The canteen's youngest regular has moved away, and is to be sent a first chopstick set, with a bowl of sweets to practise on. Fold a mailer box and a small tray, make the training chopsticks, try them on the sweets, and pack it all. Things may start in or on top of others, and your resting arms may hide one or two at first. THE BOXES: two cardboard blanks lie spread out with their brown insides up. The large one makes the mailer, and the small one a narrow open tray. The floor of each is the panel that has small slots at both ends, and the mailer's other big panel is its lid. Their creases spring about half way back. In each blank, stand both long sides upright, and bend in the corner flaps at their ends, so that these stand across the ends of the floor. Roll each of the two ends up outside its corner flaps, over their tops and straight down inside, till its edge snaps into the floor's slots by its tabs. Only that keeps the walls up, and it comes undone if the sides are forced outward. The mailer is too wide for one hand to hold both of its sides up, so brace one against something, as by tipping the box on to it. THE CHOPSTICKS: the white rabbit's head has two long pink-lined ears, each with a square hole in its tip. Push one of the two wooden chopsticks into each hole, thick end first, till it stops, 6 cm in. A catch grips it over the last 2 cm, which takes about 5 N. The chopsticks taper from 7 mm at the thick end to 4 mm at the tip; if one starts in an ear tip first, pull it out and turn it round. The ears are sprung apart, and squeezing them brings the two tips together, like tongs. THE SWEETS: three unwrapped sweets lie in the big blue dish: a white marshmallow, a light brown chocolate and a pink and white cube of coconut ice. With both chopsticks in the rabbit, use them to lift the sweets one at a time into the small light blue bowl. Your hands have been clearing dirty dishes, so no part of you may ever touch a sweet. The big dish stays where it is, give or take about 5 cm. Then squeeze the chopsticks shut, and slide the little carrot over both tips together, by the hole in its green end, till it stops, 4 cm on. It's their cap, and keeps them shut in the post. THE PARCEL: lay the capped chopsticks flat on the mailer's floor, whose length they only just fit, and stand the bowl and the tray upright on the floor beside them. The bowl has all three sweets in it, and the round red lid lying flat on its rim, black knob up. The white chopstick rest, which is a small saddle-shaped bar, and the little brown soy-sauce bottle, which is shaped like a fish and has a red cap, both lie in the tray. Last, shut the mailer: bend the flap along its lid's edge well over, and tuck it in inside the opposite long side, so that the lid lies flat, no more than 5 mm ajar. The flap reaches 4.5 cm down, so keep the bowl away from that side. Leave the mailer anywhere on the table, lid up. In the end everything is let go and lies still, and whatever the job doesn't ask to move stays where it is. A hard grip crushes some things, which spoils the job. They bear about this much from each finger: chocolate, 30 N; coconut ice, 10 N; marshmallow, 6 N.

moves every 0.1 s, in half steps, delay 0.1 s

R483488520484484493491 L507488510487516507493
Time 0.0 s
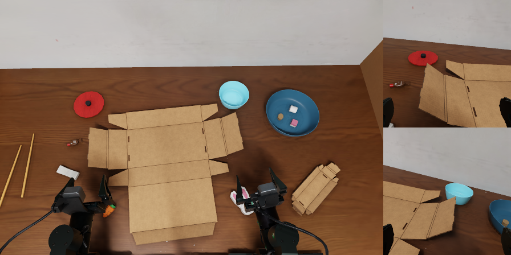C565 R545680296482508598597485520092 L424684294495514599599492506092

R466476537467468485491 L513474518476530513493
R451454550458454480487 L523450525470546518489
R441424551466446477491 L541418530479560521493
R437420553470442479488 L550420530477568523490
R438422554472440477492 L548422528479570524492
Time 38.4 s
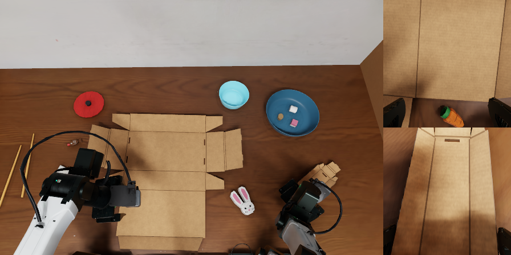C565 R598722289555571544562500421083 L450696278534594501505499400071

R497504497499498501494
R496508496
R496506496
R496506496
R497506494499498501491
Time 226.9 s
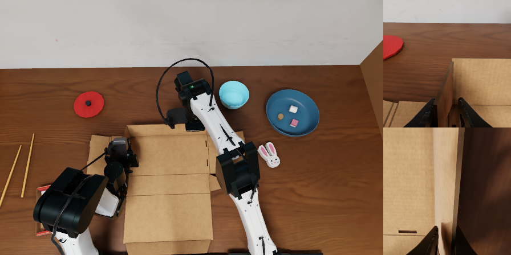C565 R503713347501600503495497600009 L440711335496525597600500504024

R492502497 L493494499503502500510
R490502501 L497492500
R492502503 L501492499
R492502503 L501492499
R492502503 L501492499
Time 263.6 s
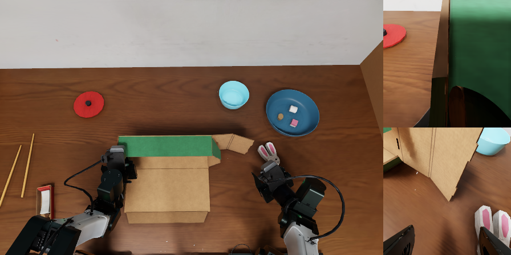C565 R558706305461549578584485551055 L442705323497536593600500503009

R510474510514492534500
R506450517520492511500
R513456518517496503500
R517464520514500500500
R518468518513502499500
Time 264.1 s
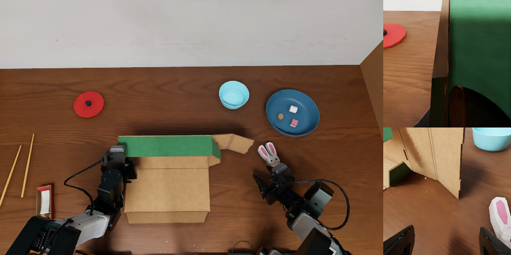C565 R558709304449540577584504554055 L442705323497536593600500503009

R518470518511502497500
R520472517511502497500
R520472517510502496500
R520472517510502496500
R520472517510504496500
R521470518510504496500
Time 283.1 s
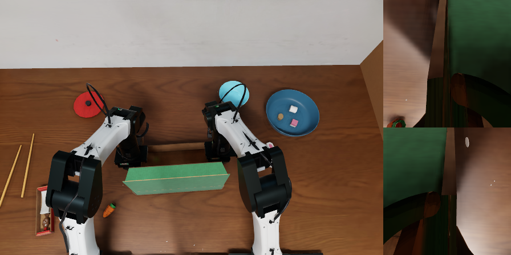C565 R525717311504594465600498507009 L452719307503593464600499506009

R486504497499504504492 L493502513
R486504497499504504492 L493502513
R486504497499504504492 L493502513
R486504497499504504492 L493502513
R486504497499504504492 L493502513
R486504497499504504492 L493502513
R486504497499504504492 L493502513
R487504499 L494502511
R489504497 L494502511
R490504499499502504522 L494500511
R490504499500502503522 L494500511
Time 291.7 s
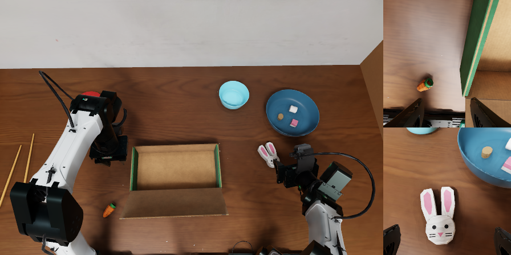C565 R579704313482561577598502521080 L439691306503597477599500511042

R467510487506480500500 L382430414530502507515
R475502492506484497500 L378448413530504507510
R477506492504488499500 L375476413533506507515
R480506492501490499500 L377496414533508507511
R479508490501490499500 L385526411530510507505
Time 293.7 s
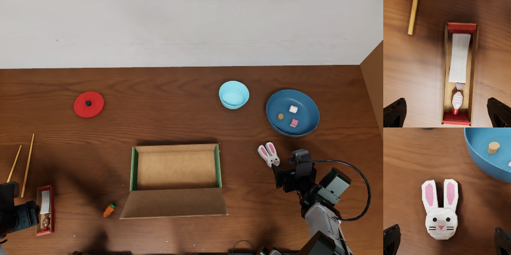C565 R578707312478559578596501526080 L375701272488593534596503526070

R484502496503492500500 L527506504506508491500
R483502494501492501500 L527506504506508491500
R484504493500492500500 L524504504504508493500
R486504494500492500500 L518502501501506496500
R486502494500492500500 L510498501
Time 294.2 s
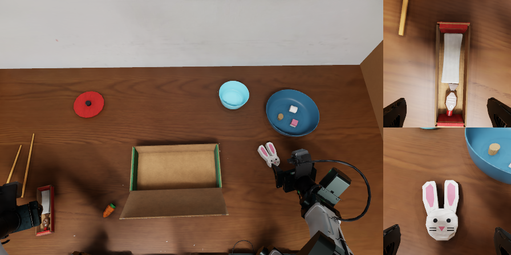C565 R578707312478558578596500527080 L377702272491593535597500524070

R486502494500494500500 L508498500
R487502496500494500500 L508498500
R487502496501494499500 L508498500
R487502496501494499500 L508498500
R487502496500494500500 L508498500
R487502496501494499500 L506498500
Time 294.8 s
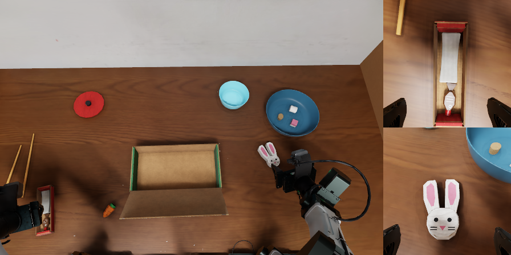C565 R578707312478559578596501527080 L378702272492593535597499523070

R487502496501494499500 L504498501
R487502496501494499500
R487502496500494500500
R487502496500494500500
R487502496501494499500 L500524506
R487502496501494499500 L500550511
R487502496501494499500 L500568514
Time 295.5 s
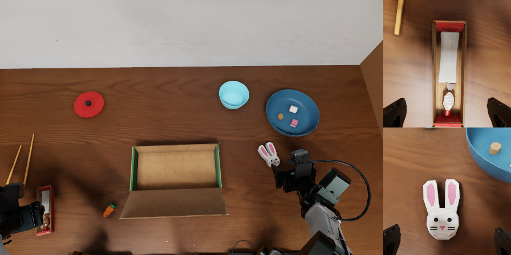C565 R578707312478559578596501527080 L378703273491593536597500523070

R487502496500494500500 L501570513
R487502496500494500500 L501558507497498494500
R487502496501494499500 L500548506499496496500
R487502496501494499500 L497540506
R487502496500494500500 L501532504499496496500
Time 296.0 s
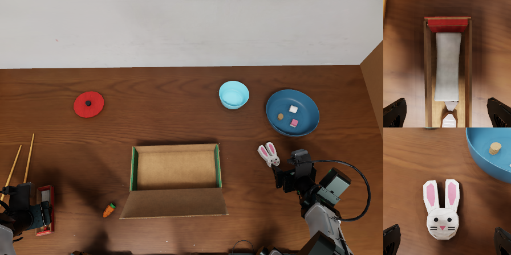C565 R578707312478559578596501527080 L378714275491592537598501521070

R487502496500494500500 L499528504499496496500
R487502496501494499500 L499526504
R487502496501494499500 L499526504
R487502496500494500500 L501526504497496497500
R487502496500494500500 L499526504
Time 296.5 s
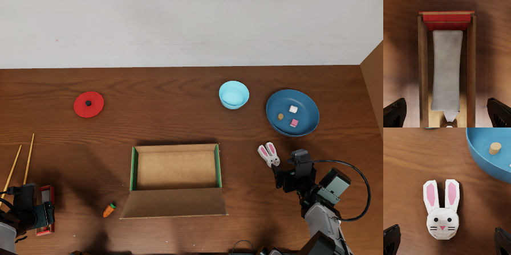C565 R578707312478559578596501527080 L378718275492592537598501521070

R487502496501494499500 L499526504497496497500
R487502496501494499500 L499524501496496496500
R487502496500494500500 L497518500496496496500
R487502496500494500500 L497512500
R487502496501494499500 L494508500
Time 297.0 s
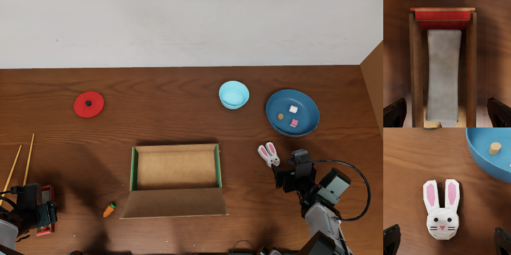C565 R578707312478559578596501527080 L379721276493593537598499521070

R487502496503494500500 L494508500
R487502496500494500500 L494508500
R486502494500494500500 L494508500
R486502494500494500500 L494508500
R486502494500494500500 L494508500
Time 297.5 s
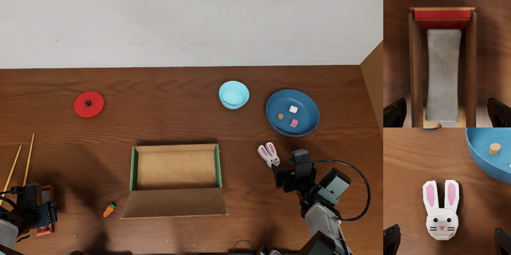C565 R578707312478558578596500527080 L379722276493593537598499521070

R486502494500494500500 L494506500
R486502494500494500500 L494502500
R489502494 L494500500
R492500497 L494500500
R496498499 L496498501
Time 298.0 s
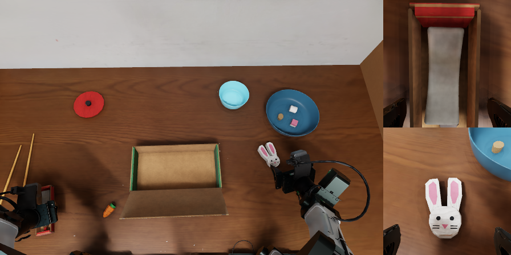C565 R577708311477559577596501528080 L379723276494593536597498522070

R496496499 L496498501
R496496499 L494498500
R497496500 L494498500
R497496500 L494498500
R497496500 L494498500
R497496500 L494498500
R497496500 L494498500
R497496500 L494498500
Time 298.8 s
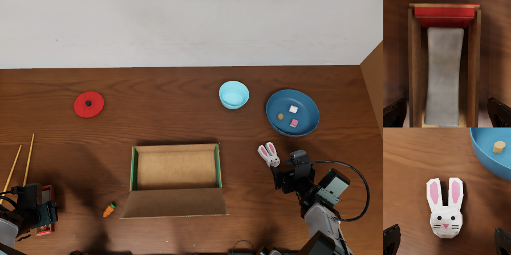C565 R577708311476559577596501529080 L379723276493593536597498522070

L496498501
L496498501
L496498501
L497498503
L497498503501500501474
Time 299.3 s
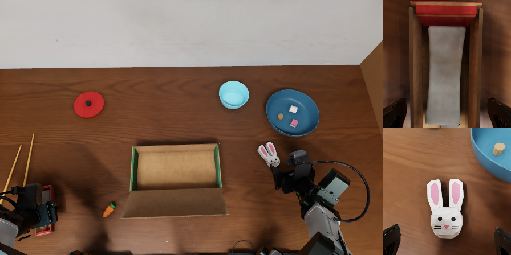C565 R577707311476558578596501529080 L378723276493593536597499522070

L497498503501500501474
L499498501501500501487
hold
hold
hold
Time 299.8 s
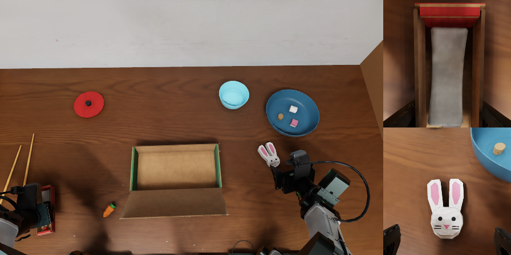C565 R577707311476558578596501529080 L378723276493593536597499523047

L500498500500500500507
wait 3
L500484500
L500472500
L497450503
L492432506504500504500
L492416531506510508500
L500412551504518507500
L516426566504526504500
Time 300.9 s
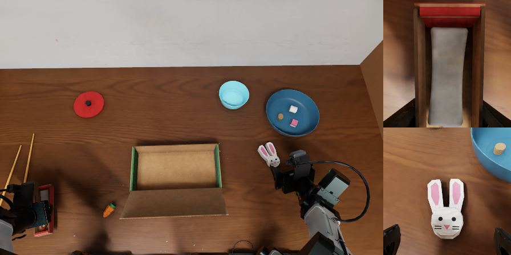C565 R577707311476558578596501529080 L381715276497594533598496520047

L524438572503530503500
L527452569503530500500
L534462568500530497500
L543466568499530496500
L545466565500530497500
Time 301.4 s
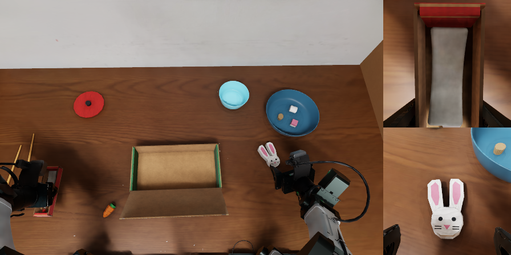C565 R577707311476558578596501529080 L388705290505595532600495498047

L547466563501530496500
L553468561500530494500
L554470559500530494500
L561472558501530493500
L565472556501532493500
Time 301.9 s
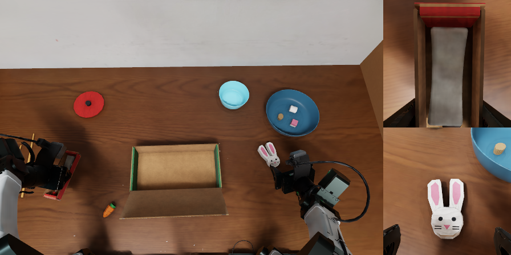C565 R577707311476558578596501529080 L399700301514595527597492477047

L567472552501530493500
L571472551503532492500
L575474546501532490500
L575476544501532490500
L579476539501532490500
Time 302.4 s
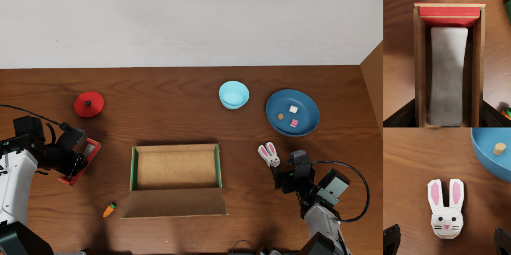C565 R577707311476558578596501529080 L413697311522595520590489458047

L584476535501532490500
L582478534501532490500
L585480528500532489500
L586480524500532489500
L584480521500532489500
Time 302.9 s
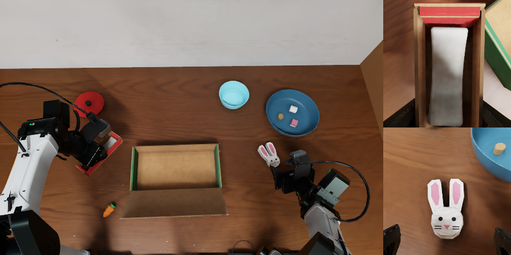C565 R577707311476558578596501529080 L429694316528595513579484441047

L586480518500532489500
L591482514500532489500
L589484510500530489500
L591486505500530489500
L589486501499530490500
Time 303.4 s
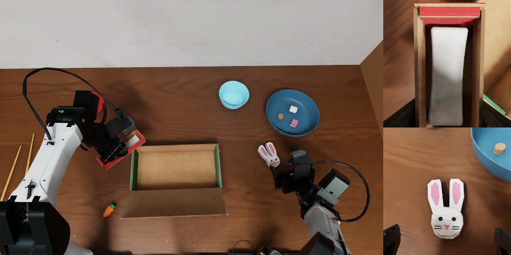C565 R577707311476558578596501529080 L446693318533594504565481426047

L589486498497530489500
L590488494499530487500
L590488491499532487500
L588488486497530489500
L589488484497530489500
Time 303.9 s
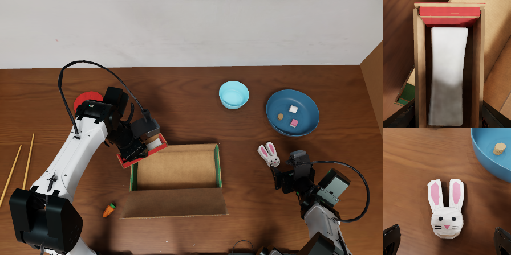C565 R577707311476558578596501529080 L463692317536593495549477416047

L589490479496530487500
L585490477496528487500
L585492471496530487500
L585492469496530487500
L583492467496528487500
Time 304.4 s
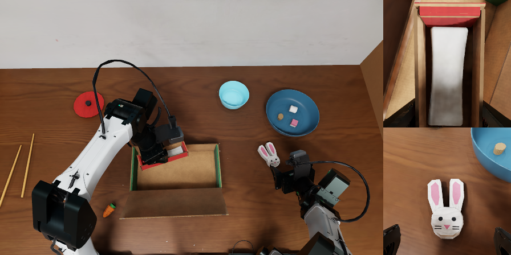C565 R577707311476558578596501529080 L480692312536592486532474409047

L583496462496528487500
L578496462496528487500
L571496463494526489500
L554494474496520490500
L544498479496516490500
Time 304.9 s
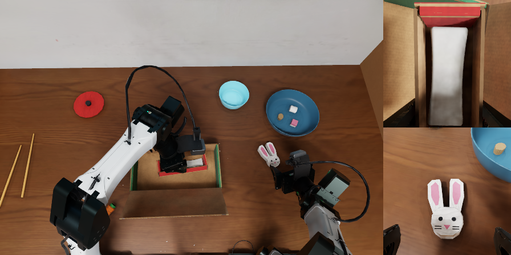C565 R577707311476558578596501529080 L494693304536591478515471405047

L538500481496514490500
L537502483496514490500
L534502486496512490500
L528500489499510490500
L523500494499508490500
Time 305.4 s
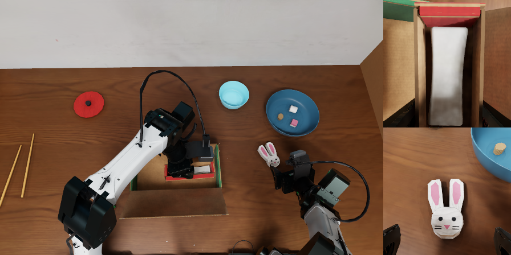C565 R577707311476558578596501529080 L499695301535590474508469405047

L517506497499506490500
L514512497497504492500
L511518494496504493500
L507520487493504496500
L506516486492504497500
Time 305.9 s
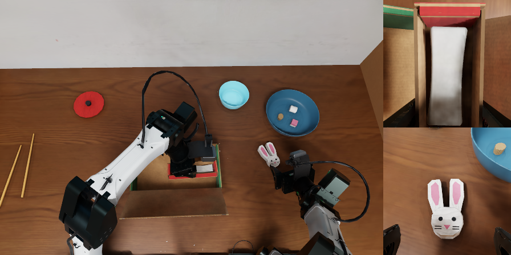C565 R577707311476558578596501529080 L501695302537590476506471404047

L506512486493504496500
L506512489493504496500
L506510489493504496500
L506508489493504496500
L506508489493504496500
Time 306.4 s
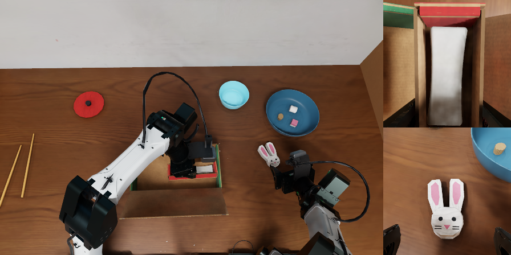C565 R577707311476558578596501529080 L501696301537590475506471405047

L506508489493504496500
L506508489493504496500
L506508489493504496500
L504508490494504497500
L503504492
L501502493
L500502494
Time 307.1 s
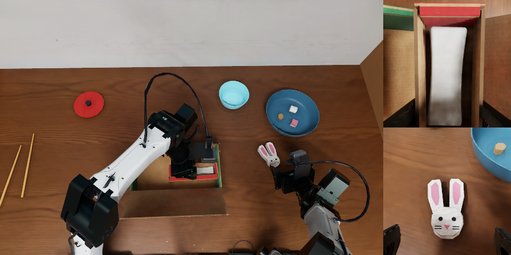C565 R577707311476558578596501529080 L502697301538589473505469405047

L500502494
hold
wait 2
L500506500
L499510501500504500500
L499514504
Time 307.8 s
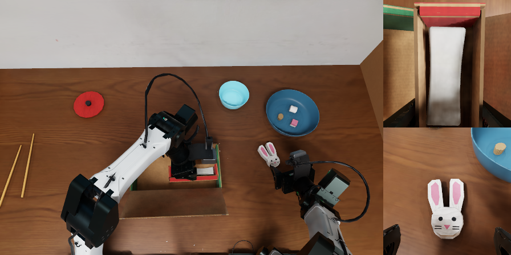C565 R577707311476558578596501529080 L502698300537588472504468405047

L499512504
L499508504
L499504504
L499502504
hold
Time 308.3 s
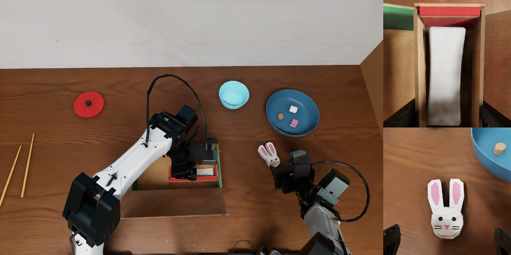C565 R577707311476558578596501529080 L502699300537588471503468405047

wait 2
L500520503
L500540503
L499554499
L496558496
L497554497
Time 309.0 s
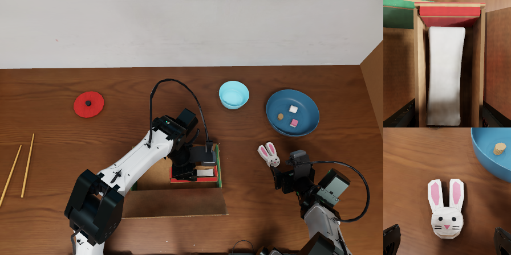C565 R577707311476558578596501529080 L502706301538588472502469405047

L497546497
L499534499
L499528496
L500522494
L497516494
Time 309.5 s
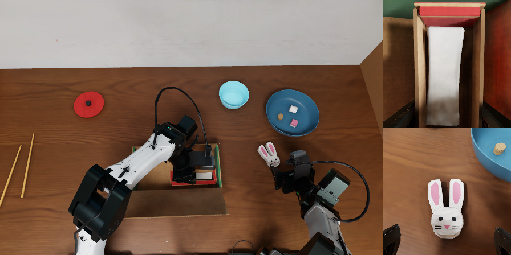C565 R577707311476558578596501529080 L502715300537588472502469405047

L499514493
L500514494
L501512493
L500512492
L501512490
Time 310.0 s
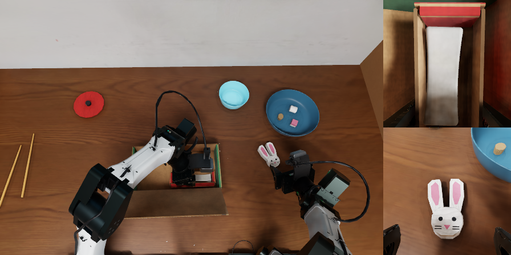C565 R577707311476558578596501529080 L502718299537588472502469405047

L500512492
L501506496
hold
hold
hold
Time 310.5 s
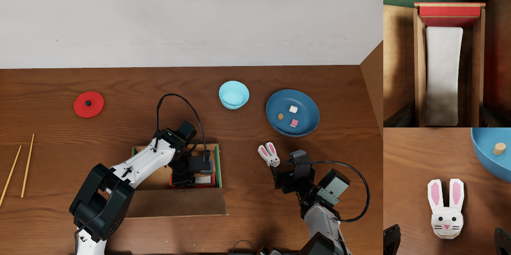C565 R577707311476558578596501529080 L501720298537588471501469405047

L501500499499498501514
L501500499499498501507
hold
hold
hold
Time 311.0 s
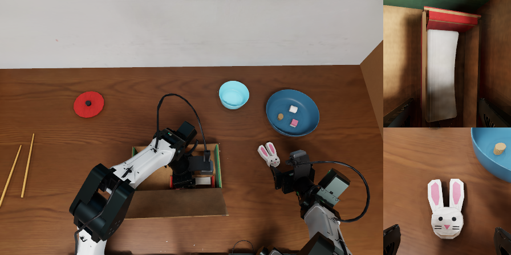C565 R577707311476558578596501529080 L502720298537588471502469405054

hold
hold
hold
hold
L499484507
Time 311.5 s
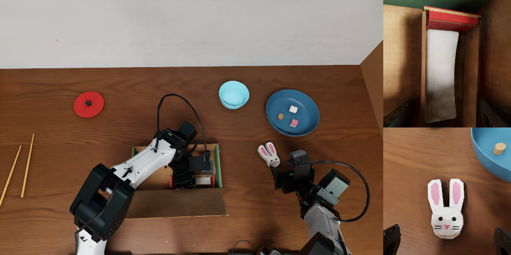C565 R577707311476558578596501529080 L502720298537588471502468405054

L496470513
L496458521
L499450530507502496500
L493436538507502496500
L487420547508502494500
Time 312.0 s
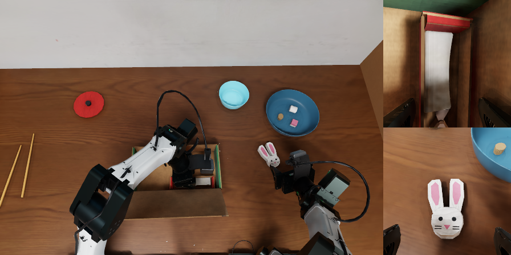C565 R577707311476558578596501529080 L501715298535588468503465406054

L486410554510502493500
L485408555510502493500
L470420561510498496500
L456434569510492499500
L421462582511478506500
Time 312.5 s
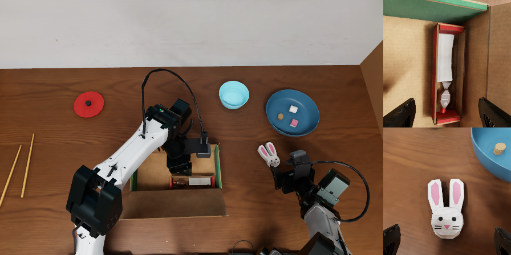C565 R577707311476558578596501529080 L497699306536588470505466406054

L394480595511468511500
L370494597511462517492
L362496594511458520492
L355500581509456520500
L352502573507456521500
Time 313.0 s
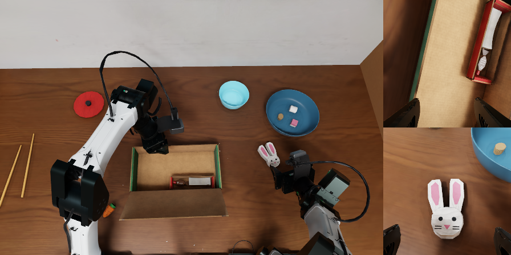C565 R577707311476558578596501529080 L476696322537591482529470409047

L346502564506456523500
L345502557506456523500
L340504547504456521493
L337504539504456521493
L336504529503456523500
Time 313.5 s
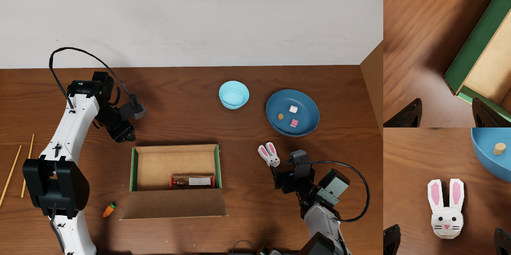C565 R577707311476558578596501529080 L446698333532594492559474423042

L336504520503456523500
L335506510503456523500
L333506503501456524500
L333510489499456524500
L333514481497456523500
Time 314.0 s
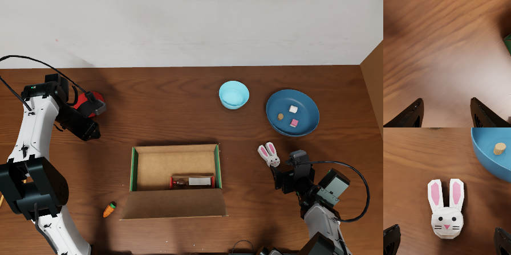C565 R577707311476558578596501529080 L415700334524597500581480445040

L334516468494454523500
L337518457493454521500
L343518445493454521500
L347520435490456521500
L353526421489456520500
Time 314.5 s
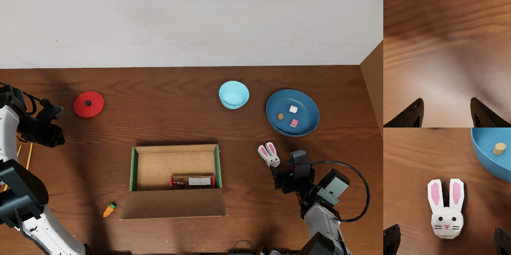C565 R577707311476558578596501529080 L384703328513599505596488474040

L357528414487456518500
L363532403486456517500
L365532397484456516500
L411524425487470513500
L452516455489484509500
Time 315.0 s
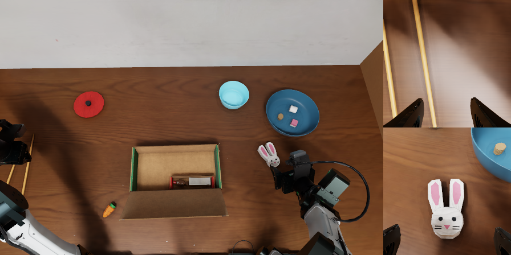C565 R577707311476558578596501529080 L357708312504600503600496504040

L482506479493496507500
L491504489494500506500
L491504489494500506500
L491504489494500506500
L491504489494500506500
L491504489494500506500
L491504489494500506500
L491504489494500506500
L493502490496500504500
